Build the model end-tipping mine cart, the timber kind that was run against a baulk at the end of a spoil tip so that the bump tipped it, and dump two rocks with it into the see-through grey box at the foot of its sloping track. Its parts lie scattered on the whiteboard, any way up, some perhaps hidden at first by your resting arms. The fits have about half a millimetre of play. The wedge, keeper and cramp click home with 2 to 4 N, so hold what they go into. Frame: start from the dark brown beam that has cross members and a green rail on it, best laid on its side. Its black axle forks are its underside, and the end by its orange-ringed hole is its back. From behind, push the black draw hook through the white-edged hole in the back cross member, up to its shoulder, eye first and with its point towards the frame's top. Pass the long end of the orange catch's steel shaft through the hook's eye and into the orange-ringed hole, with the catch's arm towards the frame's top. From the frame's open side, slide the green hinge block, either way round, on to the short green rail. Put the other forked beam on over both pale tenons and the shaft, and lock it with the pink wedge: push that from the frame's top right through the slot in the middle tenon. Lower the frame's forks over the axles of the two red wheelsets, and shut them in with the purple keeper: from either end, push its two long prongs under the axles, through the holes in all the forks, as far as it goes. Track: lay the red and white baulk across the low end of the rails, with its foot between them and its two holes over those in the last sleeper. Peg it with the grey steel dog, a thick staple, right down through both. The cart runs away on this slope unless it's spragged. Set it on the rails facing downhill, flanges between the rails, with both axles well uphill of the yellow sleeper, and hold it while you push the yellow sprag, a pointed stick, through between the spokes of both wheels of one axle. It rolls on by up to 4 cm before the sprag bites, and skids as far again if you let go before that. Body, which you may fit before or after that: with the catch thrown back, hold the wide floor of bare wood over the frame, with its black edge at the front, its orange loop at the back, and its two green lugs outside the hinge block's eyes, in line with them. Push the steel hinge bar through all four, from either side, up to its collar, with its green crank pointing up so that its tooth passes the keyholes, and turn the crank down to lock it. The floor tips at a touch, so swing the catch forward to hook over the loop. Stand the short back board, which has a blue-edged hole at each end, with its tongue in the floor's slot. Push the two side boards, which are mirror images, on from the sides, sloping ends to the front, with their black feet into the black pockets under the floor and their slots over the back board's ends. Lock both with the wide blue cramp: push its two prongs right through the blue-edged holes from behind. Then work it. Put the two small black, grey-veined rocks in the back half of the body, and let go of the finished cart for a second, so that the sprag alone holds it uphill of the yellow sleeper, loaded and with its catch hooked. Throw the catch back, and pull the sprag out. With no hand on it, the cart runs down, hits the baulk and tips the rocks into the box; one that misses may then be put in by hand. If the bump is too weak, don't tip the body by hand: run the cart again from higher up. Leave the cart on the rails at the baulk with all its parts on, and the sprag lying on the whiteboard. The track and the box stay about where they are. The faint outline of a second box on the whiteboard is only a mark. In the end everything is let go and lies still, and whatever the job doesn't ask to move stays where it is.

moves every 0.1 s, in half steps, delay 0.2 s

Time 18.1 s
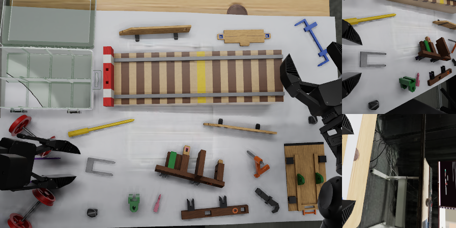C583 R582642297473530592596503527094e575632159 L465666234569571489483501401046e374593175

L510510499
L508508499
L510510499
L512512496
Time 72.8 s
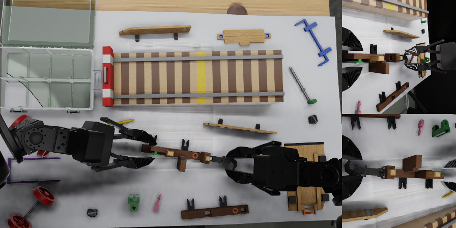C583 R548666233449586499508506599025e624592164 L505662241585550485483500402028e385600206

R486500502
R484500502
R488500502
R490500501
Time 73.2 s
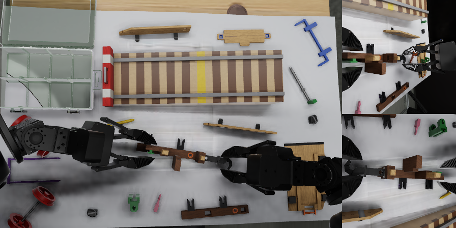C583 R546666233449586499508506599025e624594166 L505662241585550485483500402028e385600206

R488500502
R492500501
hold
hold
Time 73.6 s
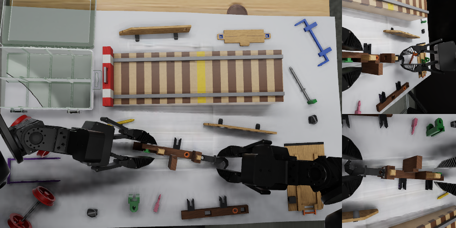C583 R544666233449586499508506599025e624595167 L505662241585550485483500402028e385600206

hold
R500500502504502499490
R500500500508502499490
R499500496508502499490
R499500496508502499490
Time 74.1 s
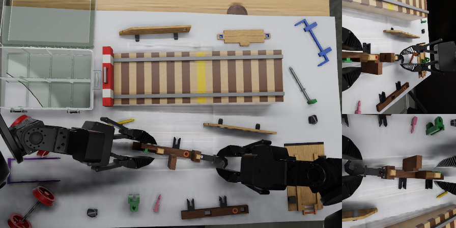C583 R544666234450586502509503600025e624595166 L505662241585550485483500402028e385600206

R498500498
R494500499
R492500501
R490500501
